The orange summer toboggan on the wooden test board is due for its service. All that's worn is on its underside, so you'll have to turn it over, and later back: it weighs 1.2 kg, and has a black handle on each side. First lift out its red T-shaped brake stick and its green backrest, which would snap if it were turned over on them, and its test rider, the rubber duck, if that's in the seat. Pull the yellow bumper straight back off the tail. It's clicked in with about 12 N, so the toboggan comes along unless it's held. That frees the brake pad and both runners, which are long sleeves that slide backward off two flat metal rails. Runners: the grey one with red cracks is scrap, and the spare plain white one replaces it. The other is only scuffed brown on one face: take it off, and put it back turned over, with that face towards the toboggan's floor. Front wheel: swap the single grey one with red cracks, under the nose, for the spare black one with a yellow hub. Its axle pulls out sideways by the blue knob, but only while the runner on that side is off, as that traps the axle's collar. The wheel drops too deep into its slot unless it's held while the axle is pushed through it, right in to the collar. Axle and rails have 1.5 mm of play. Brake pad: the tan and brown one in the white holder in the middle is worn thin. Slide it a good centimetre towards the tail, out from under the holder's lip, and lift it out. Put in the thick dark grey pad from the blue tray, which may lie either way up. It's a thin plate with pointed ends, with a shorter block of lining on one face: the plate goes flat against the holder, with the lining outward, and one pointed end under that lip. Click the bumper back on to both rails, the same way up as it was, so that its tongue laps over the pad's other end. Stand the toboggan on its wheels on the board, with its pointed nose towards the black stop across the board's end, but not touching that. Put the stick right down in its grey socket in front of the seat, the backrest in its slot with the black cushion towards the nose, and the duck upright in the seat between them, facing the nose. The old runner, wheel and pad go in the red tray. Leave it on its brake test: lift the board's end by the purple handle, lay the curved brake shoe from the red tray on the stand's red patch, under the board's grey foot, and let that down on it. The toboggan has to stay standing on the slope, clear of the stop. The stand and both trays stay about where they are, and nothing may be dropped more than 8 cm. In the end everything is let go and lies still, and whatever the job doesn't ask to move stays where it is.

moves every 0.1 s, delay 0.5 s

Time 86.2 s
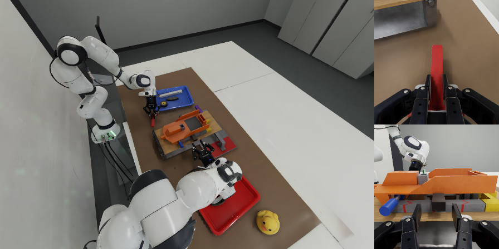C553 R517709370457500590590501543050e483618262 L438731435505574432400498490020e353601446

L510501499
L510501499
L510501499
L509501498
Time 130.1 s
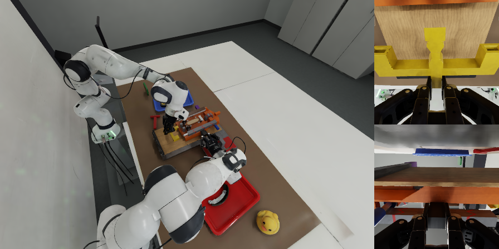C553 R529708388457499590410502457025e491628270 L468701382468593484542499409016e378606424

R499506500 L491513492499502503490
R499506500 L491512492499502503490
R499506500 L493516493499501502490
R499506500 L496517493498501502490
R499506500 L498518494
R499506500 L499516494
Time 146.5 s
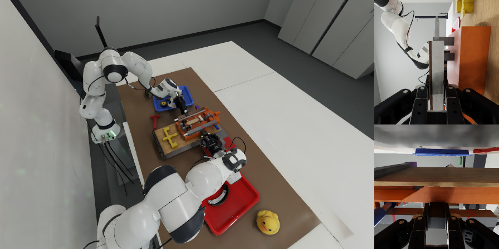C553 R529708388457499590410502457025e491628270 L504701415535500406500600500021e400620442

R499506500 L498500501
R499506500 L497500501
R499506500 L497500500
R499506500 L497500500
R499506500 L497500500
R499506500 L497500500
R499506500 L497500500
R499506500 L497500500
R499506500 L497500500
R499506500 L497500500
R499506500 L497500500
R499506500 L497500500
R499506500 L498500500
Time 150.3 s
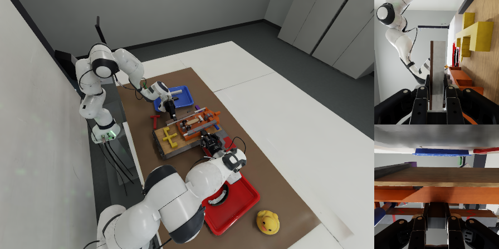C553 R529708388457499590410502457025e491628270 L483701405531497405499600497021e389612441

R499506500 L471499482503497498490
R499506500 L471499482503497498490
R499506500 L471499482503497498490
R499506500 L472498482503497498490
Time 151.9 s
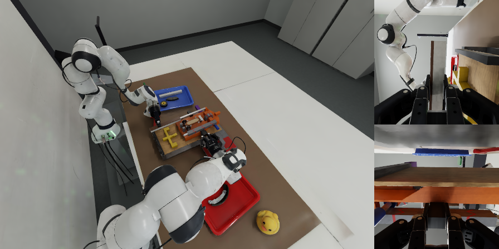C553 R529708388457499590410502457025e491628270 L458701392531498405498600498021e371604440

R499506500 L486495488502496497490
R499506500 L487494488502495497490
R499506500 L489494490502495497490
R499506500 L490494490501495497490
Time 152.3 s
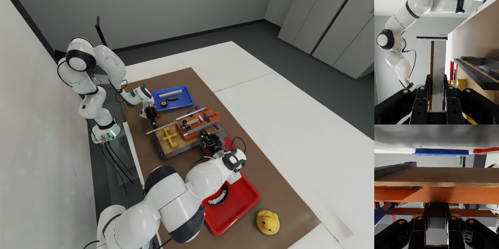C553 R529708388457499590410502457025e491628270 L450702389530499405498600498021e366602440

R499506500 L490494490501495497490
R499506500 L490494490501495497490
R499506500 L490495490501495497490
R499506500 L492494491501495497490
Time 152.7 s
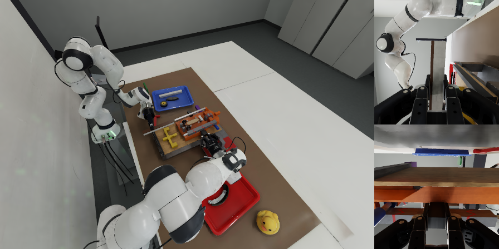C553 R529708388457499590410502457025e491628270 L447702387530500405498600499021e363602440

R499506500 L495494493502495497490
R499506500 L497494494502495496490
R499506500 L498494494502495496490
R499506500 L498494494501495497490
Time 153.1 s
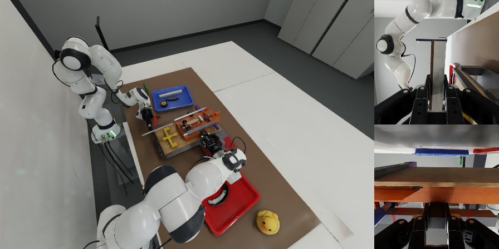C553 R529708388457499590410502457025e491628270 L445702386530499405497600498021e361601440

R499506500 L498495494501495497490
R499506500 L498495494501495497490
R499506500 L498495494501496497490
R499506500 L499495494501496497490
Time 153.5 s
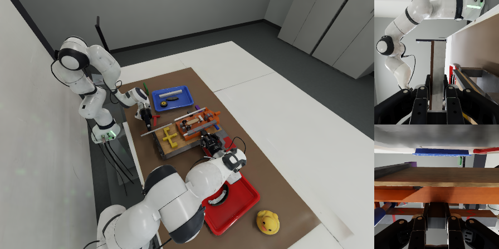C553 R529708388457499590410502457025e491628270 L444702385530500405498600499021e360601440

R499506500 L499495494501496497490
R499506500 L499495494501496497490
R499506500 L499495494501496497490
R499506500 L499495494501496497490
R499506500 L498495495501496497490
R499506500 L497496497501497498490
R499506500 L497496499
R499506500 L499497501
R499506500 L501498501
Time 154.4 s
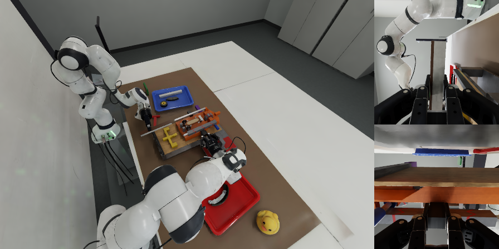C553 R529708388457499590410502457025e491628270 L444702385531499405499600499021e359601440

R499506500 L502499501
R499506500 L502500501
R499506500 L502500501
R499506500 L502500501
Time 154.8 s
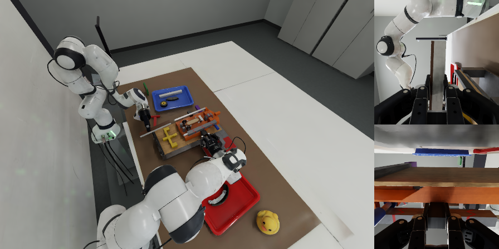C553 R529708388457499590410502457025e491628270 L443701383533500406500600500021e356601439

R499506500 L502500501
R499506500 L502500501
R499506500
R499506500
R499506500
R499506500
R499506500 L500493501
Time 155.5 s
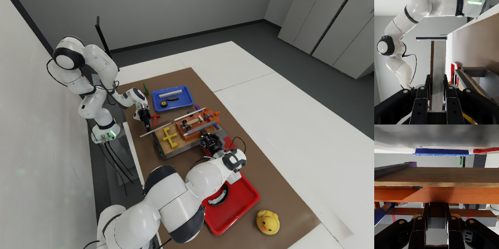C553 R529708388457499590410502457025e491628270 L443700384533500406500600500021e355600440

R499506500 L500486501
R499506500 L500480501
R499506500 L499477501
R499506500 L497481500503500492490
R499506500 L496488499507500483490
R499506500 L496495499514501466490
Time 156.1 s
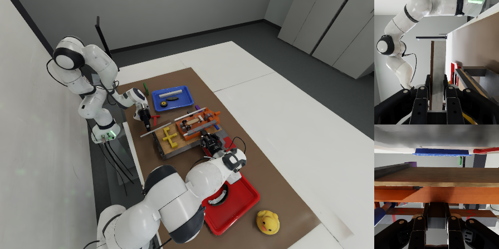C553 R529708388457499590410502457025e491628270 L444700384534500406501600500021e354600440

R499506500 L496499499519501453490
R499506500 L497501499522501445490
R499506500 L498502499523501441490
R499506500 L499502500524500440490
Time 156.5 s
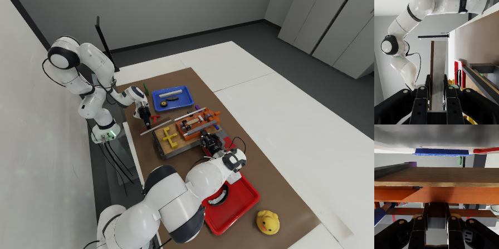C553 R529708388457499590410502457025e491628270 L444695384535499406506600501021e349600440

R499506500 L500501501524500439490
R499506500 L500501501524500439490
R499506500 L500500502524500439490
R499506500 L501500502524499439490
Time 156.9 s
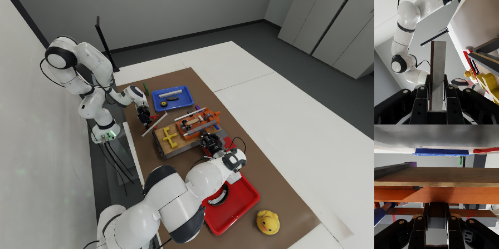C553 R529708388457499590410502457025e491628270 L443694384534499406557579520021e346600440

R499506500 L501500503523499439490
R499506500 L501499503523499439490
R499506500 L500499503523499439490
R499506500 L500499503523500438490
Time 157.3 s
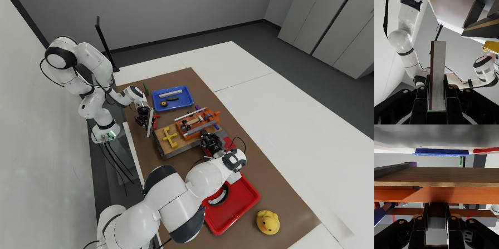C553 R529708388457499590410502457025e491628270 L443694383533500406592522533021e346600440

R499506500 L500498502523500438490
R499506500 L500497502523500438490
R499506500 L500497502523500439490
R499506500 L500496502519500448490
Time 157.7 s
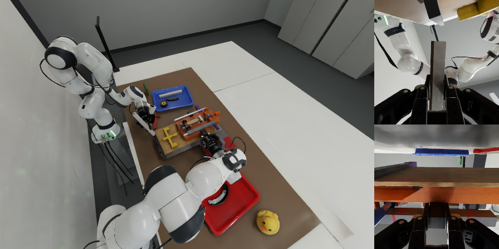C553 R529708388457499590410502457025e491628270 L443694383534500406587462531021e346600439

R499506500 L499496502515500457490
R499506500 L507498506509497474490
R499506500 L514501510505494486490
R499506500 L523505515502490495490
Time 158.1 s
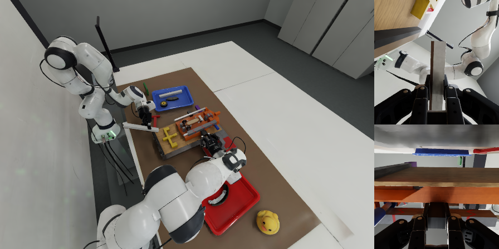C553 R529708388457499590410502457025e491628270 L443695383534501406544411515021e346600439

R499506500 L529511518502487500490
R499506500 L532514519501486502490
R499506500 L531516518501487502490
R499506500 L526516514501490502490
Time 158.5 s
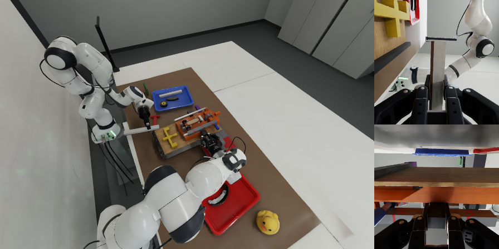C553 R529708388457499590410502457025e491628270 L444695384536501407503400500021e346600439

R499506500498500502490 L524516512501492502490
R499506500 L522516510501494502490
R499506500498500502490 L521514509501495502490
R499506500498500502490 L520513507501496501490
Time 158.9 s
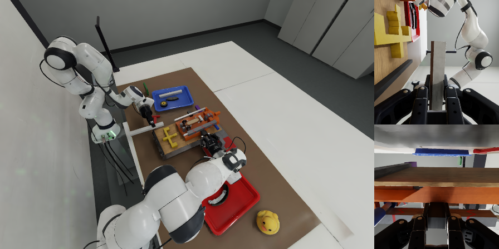C553 R529708388457499590410502457025e491628270 L453696389550502414501400499021e347600439

R499506500498500502490 L518511505
R499506500498500502490 L518510504
R499506500498500502490 L518510505
R499506500498500502490 L520509506
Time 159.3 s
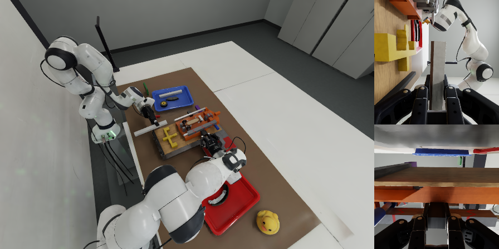C553 R529708388457499590410502457025e491628270 L457698392557503418503400499021e348600438

R499506500498500502490 L520509506
R499506500498500502490 L517509506
R499506500498500502490 L514510505
R499506500498500502490 L512509504
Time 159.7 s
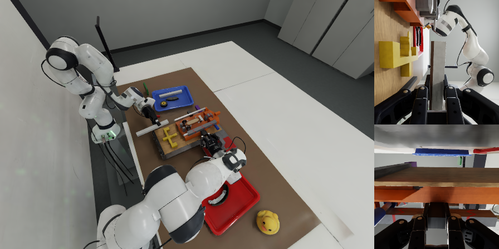C553 R529708388457499590410502457025e491628270 L459698393560503420503400499021e349600438

R499506500498500502490 L511509503
R499506500498500502490 L510508503
R499506500498500502490 L510508503
R499506500498500502490 L510508503
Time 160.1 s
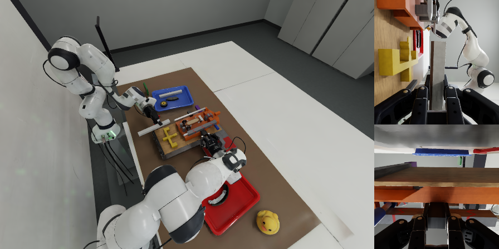C553 R529708388457499590410502457025e491628270 L462698394560503420503400498021e351600438

R499506500498500502490 L510508503
R499506500498500502490 L510508503
R499506500498500502490 L508508502
R499506500498500502490 L505508500
R499506500498500502490 L502506499
R499506500498500502490 L499504499
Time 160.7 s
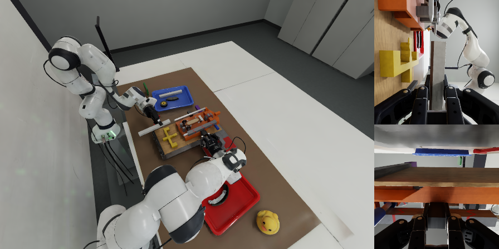C553 R529708388457499590410502457025e491628270 L462699394560503420503400498021e352600438

R499506500498500502490 L498502499
R499506500498500502490 L497501499
R499506500498500502490 L497500499
R499506500498500502490 L497500498
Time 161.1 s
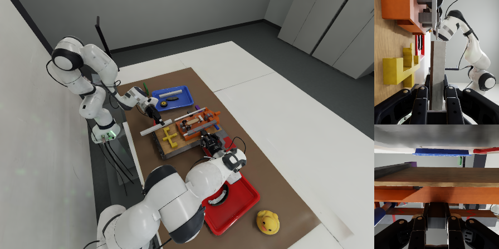C553 R529708388457499590410502457025e491628270 L465700395560504420503400498021e355600438

R499506500498500502490 L497500498
R499506500498500502490 L497500498
R499506500498500502490 L497500499
R499506500498500502490 L497500499
R499506500498500502490 L497501499
R499506500498500502490 L499501500499501501490
R499506500498500502490 L501502500498502501490
R499506500498500502490 L503502501497502501490
R499506500498500502490 L504503502496502502490
R499506500498500502490 L503503501497502502490
R499506500498500502490 L501503501497502502490
R499506500498500502490 L500502500498502502490
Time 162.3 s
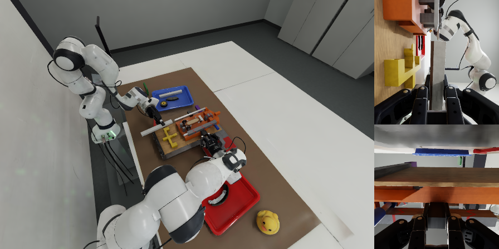C553 R529708388457499590410502457025e491628270 L465700395560504420503400498021e357601438

R499506500498500502490 L498500500498502502490
R499506500498500502490 L498500501
R499506500498500502490 L497499501
R499506500498500502490 L497500501
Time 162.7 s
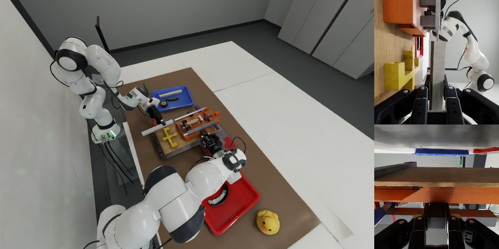C553 R529708388457499590410502457025e491628270 L467701395560502420503400500021e359601438

R499506500498500502490 L497500500
R499506500498500502490 L497500500
R499506500498500502490 L497500500
R499506500498500502490 L497500500
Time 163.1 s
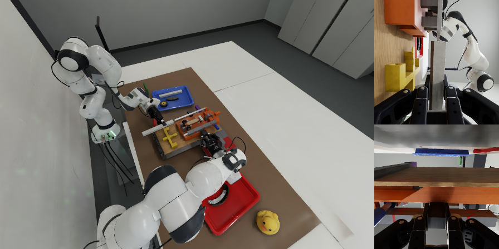C553 R529708388457499590410502457025e491628270 L467701395559501419504400501021e361601438

R499506500498500502490 L497500500
R499506500498500502490 L497500500
R499506500498500502490 L498500501
R499506500498500502490
R499506500498500502490
R499506500498500502490
R499506500498500502490
R499506500498500502490
R499506500498500502490
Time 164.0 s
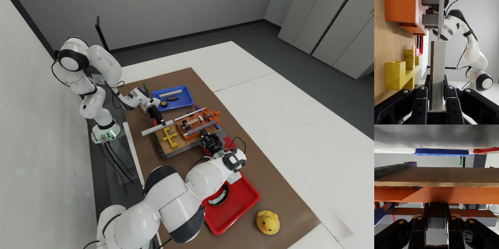C553 R529708388457499590410502457025e491628270 L467701395558501419505400502021e361601438

R499506500498500502490 L501500500
R499506500498500502490
R499506500498500502490
R499506500498500502490
R499506500498500502490
R499506500498500502490
R499506500498500502490
R499506500498500502490
R499506500498500502490 L503500501
R499506500498500502490 L505500502
R499506500498500502490 L507500503
R499506500498500502490 L508500504
R499506500498500502490 L508501504
R499506500498500502490 L508501504
R499506500498500502490 L508501504
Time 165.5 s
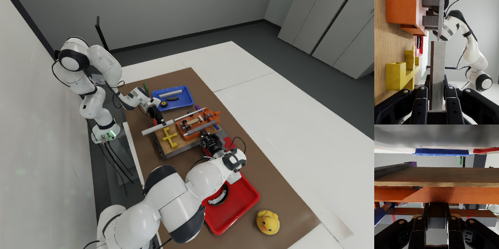C553 R529708388457499590410502457025e491628270 L467701396558501419505400502021e361601438

R499506500498500502490 L510501505
R499506500498500502490 L513501506
R499506500498500502490 L515501507
R499506500498500502490 L517500508
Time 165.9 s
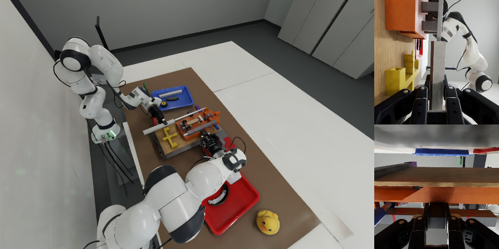C553 R529708388457499590410502457025e491628270 L469701397558501418505400502021e363601438

R499506500498500502490 L520500509
R499506500498500502490 L517501507
R499506500498500502490 L511502504
R499505500498500502490 L506502502
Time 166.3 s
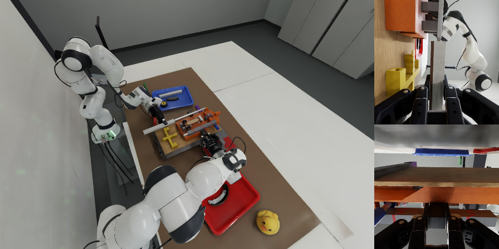C553 R529708388457499590410502457025e491628270 L469701397557501418505400502021e364602439

R499505500498500502490 L503501500
R499506500498500502490
R499506500498500502490
R499506500498500502490
